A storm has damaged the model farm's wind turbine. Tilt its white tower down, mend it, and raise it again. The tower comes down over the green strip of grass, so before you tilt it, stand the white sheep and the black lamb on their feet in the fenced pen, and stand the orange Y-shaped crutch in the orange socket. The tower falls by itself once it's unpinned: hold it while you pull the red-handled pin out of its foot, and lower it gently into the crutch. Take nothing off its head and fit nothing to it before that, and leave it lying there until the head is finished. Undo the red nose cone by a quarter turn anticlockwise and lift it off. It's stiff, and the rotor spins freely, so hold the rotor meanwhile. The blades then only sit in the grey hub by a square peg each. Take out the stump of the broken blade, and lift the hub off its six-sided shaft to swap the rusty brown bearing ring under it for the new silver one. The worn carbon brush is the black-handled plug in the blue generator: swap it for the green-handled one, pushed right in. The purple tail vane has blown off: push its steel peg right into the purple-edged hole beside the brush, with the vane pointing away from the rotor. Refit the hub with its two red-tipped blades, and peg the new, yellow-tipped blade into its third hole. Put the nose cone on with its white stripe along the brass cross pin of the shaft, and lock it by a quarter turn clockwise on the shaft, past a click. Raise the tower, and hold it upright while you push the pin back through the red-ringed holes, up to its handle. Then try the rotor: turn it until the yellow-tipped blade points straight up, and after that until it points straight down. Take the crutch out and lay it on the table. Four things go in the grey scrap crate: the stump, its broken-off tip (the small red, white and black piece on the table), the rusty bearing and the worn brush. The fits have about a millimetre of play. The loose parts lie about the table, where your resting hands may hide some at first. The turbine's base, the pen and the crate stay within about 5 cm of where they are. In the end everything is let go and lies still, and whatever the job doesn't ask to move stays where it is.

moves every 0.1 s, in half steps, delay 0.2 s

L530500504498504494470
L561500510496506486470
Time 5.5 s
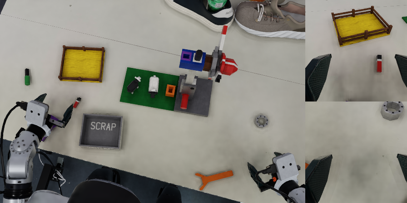C574 R580730273470562573593504535082e556693214 L435723315533538587593501464082e422707231

L573502511494508485483
L577504508491510488500
L583504507489512491500
L581504507489512491500
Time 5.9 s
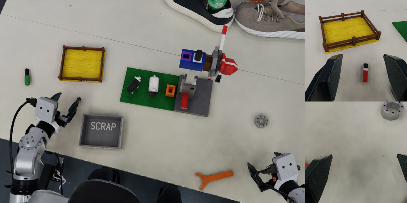C574 R580730273470562573593504535082e556693214 L444723317538537585592496461053e425709234

L583506507490514494500
L585506506489516499500
L582506505490516501500
L582508505491516506500
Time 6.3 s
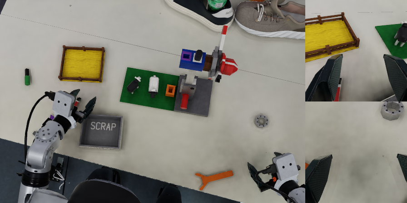C574 R580730273470562573593504535082e556693214 L458723320545539580589491455053e428711241

L580508505492516508500
L572510505491514511500
L548510501492510508500
L541510499494508510500
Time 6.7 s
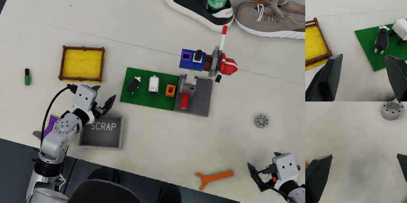C574 R580730273470562573593504535082e556693214 L472723322551543575584491447052e432712249

L538506502498508509500
L538504504499508511500
L532504502498506509500
L527502501498506507500
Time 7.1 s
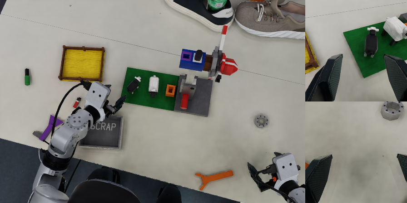C574 R580730273470562573593504535082e556693214 L478724322552547571582494443052e436712254

L523502500500506506500
L523500502500506506500
L523500502499504504500
L523500502499504504500
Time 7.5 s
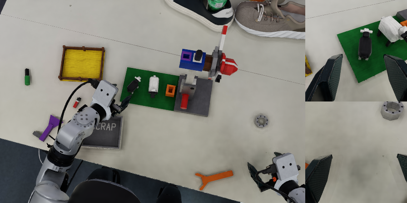C574 R580730273470562573593504535082e556693214 L482724323552550569581497441052e438711257

L517500502
L513498501
L508496500
L508496500
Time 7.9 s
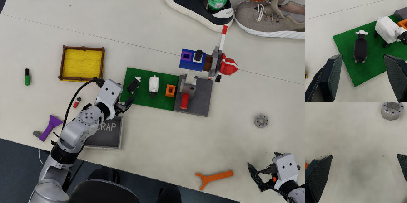C574 R580730273470562573593504535082e556693214 L484725323552552568580499440052e439711259

L508494500
L507494502
L504496501
L504498501
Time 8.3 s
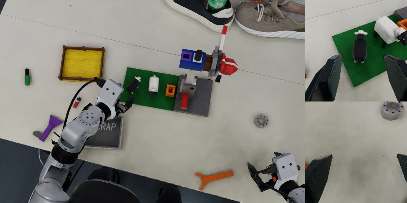C574 R580730273470562573593504535082e556693214 L485725323552552568580499440052e439711259

hold
hold
hold
hold
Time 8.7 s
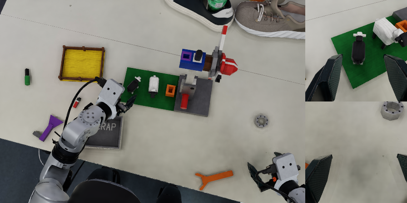C574 R580730273470562573593504535082e556693214 L486724323552552568579499439052e440711259

L506516515502504499500
L512532530502510499500
L518538535502510499500
L517538533502506499500
L517534526
L519532524
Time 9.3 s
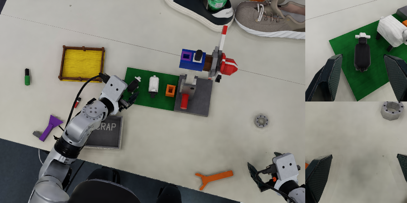C574 R580730273470562573593504535082e556693214 L487729328555552566577500436052e440710261

L512518515
L504508507
hold
L502496501
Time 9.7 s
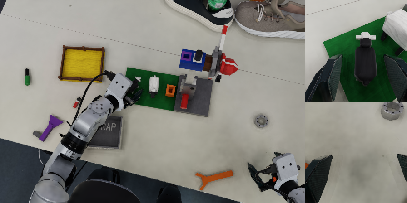C574 R580730273470562573593504535082e556693214 L490735331555552566577500436052e442709263

L501496502501502498460
L501496502501502498460
L501496502500500500474
L499498502500500500490
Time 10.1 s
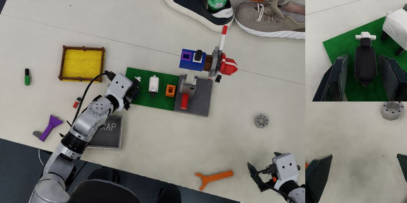C574 R580730273470562573593504535082e556693214 L490735331556551566576499436030e442709263

L498498501500500500491
L500498500500500500491
L500488500
L500478500
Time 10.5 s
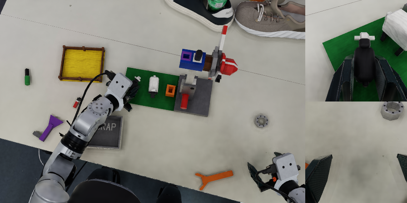C574 R580730273470562573593504535082e556693214 L490734331556551565576500435021e442709263

L500460500
L500450500
L500466500
L498486499
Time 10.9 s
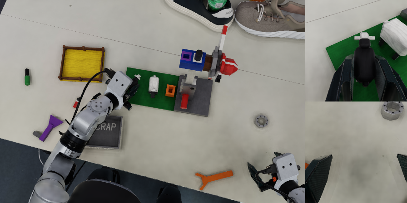C574 R580730273470562573593504535082e556693214 L490730331556551566576500435021e442709264

hold
hold
hold
hold
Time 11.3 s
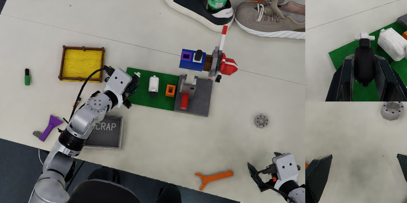C574 R580730273470562573593504535082e556693214 L490727331556551565576500435021e442708266

L471466514498494501490
L442432530496488501490
L427432536496484501490
L430454531494482500490
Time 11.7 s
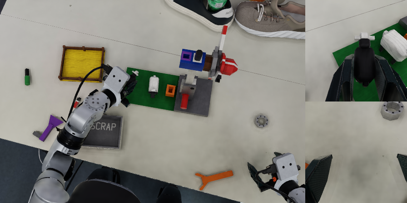C574 R580730273470562573593504535082e556693214 L487723333554552567578501437021e441707267

L431470529494484500490
L454480521496488499490
L450500524498486499490
L444514530498484499490
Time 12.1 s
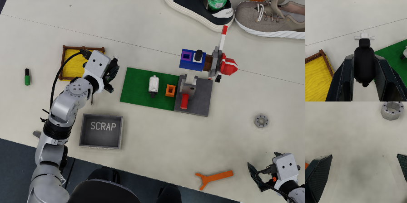C574 R580730273470562573593504535082e556693214 L475714339546553571584501445021e438702272

L427516538500480500490
L445512527500486500490
L449526526502486499490
L445542527502484499490
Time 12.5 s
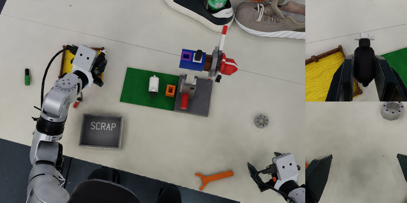C574 R580730273470562573593504535082e556693214 L466715344540554574588499453021e435700272

L438548531502482501490
L453534525502486501490
L471534514502492501490
L481538507
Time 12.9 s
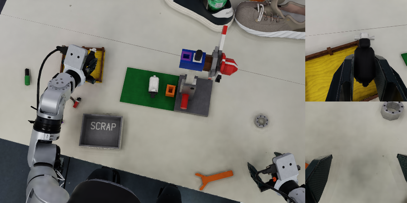C574 R580730273470562573593504535082e556693214 L458722348534553577592498460021e434701271

L487540506
L491534505
L494528502501498502490
L498524501
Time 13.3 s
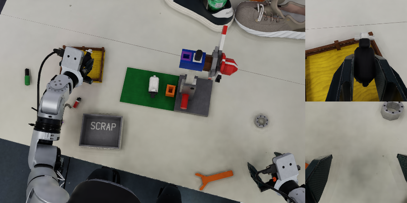C574 R580730273470562573593504535082e556693214 L454728350532552579593498463021e434702270

L498522501
L498520501
L498520499
L499522498
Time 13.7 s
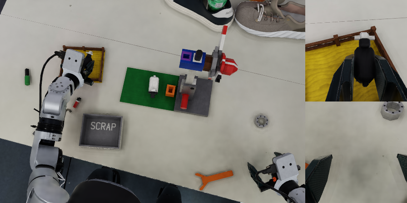C574 R580730273470562573593504535082e556693214 L454731350532552579593498464021e435703269

L499516498
L499510498
L499506498
L499506498
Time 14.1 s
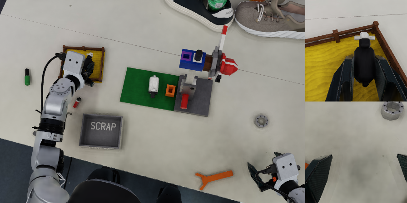C574 R580730273470562573593504535082e556693214 L454734350531552579594498465021e436703269

L499506498
L499506498
hold
hold
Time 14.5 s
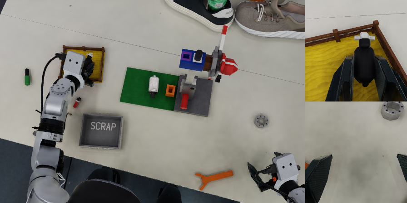C574 R580730273470562573593504535082e556693214 L454734350531552579593498464022e435703269

hold
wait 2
Le476484504
Le453464511
L506500498e450452514
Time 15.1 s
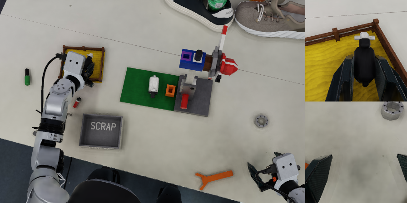C574 R580730273470562573593504535082e556693214 L453735350531553579593500464022e435703269

L510506497
L501506498
L480498503501494502490
L472498505501492504490
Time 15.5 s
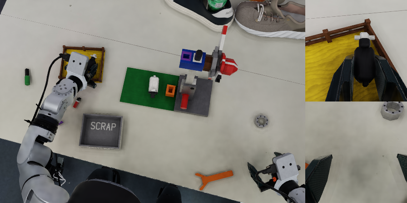C574 R580730273470562573593504535082e556693214 L457735349534552578592498461022e429698271

L480500503501494504490
L488498503
L494498502
L496496501
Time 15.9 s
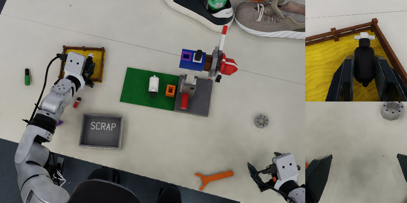C574 R580730273470562573593504535082e556693214 L454735349531553579593500463021e428697271

L498498501
hold
hold
L501498502500500500519
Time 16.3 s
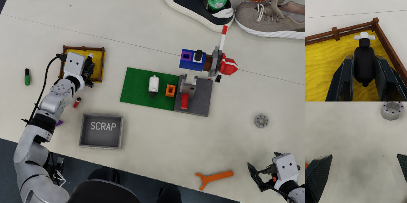C574 R580730273470562573593504535082e556693214 L454735349531553579593500464022e428697271

L501498502500500500519
L500498500500500500513
hold
hold
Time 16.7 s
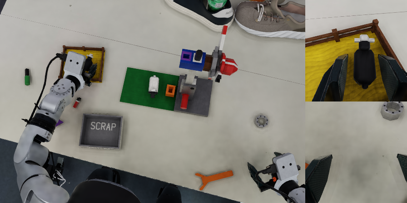C574 R580730273470562573593504535082e556693214 L454734350531552579593500464039e428697271

hold
hold
L496494493
L494486485
L490466472
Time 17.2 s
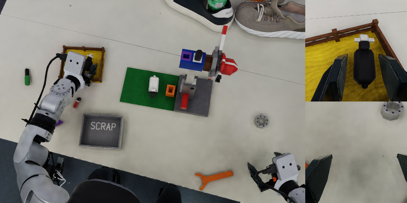C574 R580730273470562573593504535082e556693214 L454734349531553579593500464040e427697270

L488450464
L510434460501496498509
L535426461503490495509
L561440465503488495500
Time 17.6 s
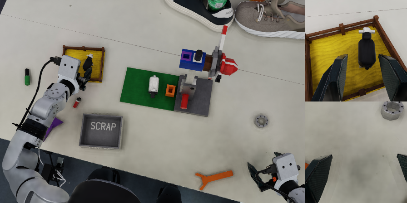C574 R580730273470562573593504535082e556693214 L451730344529554579594501465042e423696267

L568460467501488498500
L575474469500490500500
L545480484500494500500
L547490481500494500500
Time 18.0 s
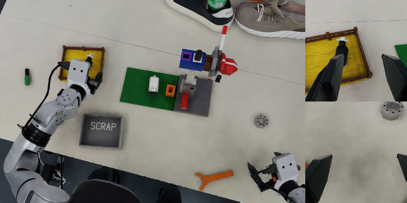C574 R580730273470562573593504535082e556693214 L461721338525552582596500471048e423697266

L558494476500494500500
L579490470500494500500
L551494480
L550498478501496502500
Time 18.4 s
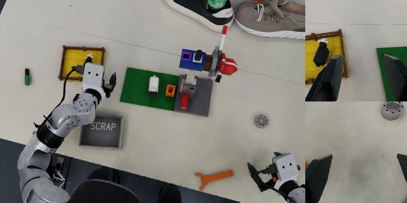C574 R580730273470562573593504535082e556693214 L471718335521552583597499475048e430701268

L557500474501494502500
L579496470502494499500
L549498481502494501500
L547502483503492503500
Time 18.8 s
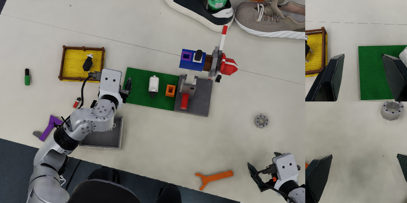C574 R580730273470562573593504535082e556693214 L482717330519553583598499478048e439704269

L553504481501492504500
L564504476502494501500
L547504483503494503500
L539508485503492503500
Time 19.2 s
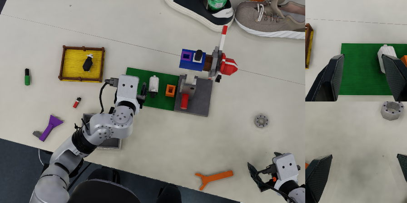C574 R580730273470562573593504535082e556693214 L491718326516553584598499482048e448706269

L536508488502494501500
L530510488502494501500
L525508491
L525504491504496501500
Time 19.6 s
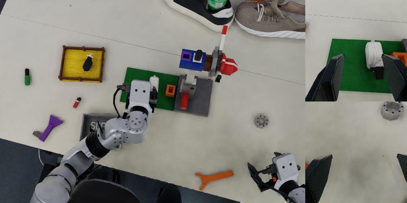C574 R580730273470562573593504535082e556693214 L497720324511553584599501487048e455707268

L523502494
L523502492504498499500
L523502492e527504484
L523502492502498499500e526504483
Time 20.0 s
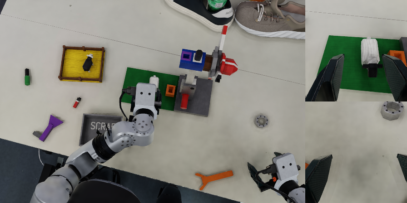C574 R580730273470562573593504535082e556693214 L500721323508553585599501490048e458707267

L515500494
L506498498
L510494497
L510494497
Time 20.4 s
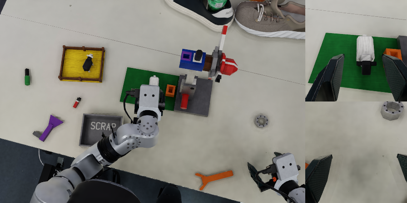C574 R580730273470562573593504535082e556693214 L501722323506553585600501492048e461708265

L509496495
L511494495
L510494497
L508496498
L504498499
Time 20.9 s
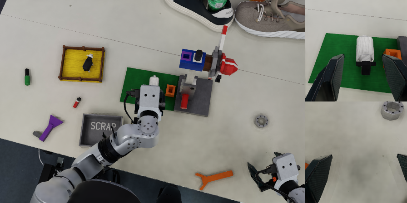C574 R580730273470562573593504535082e556693214 L502722322506552585600501492048e461707265

hold
hold
hold
L504516514502502499500
